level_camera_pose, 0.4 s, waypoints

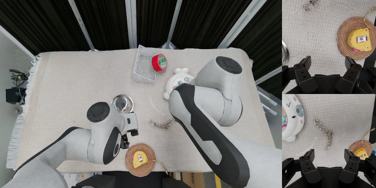R 158 651 164, -19 97 -13, -11 -15 -98, 64. L -77 750 75, 15 98 -11, 19 -13 -97, 72. Camera 859, -1 93 36, 100 1 0
R540663291481597487489485402064 L481688269515598489519487403072

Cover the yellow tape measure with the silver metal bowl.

R519676303472594482489479403054 L467688293524595479501479402057
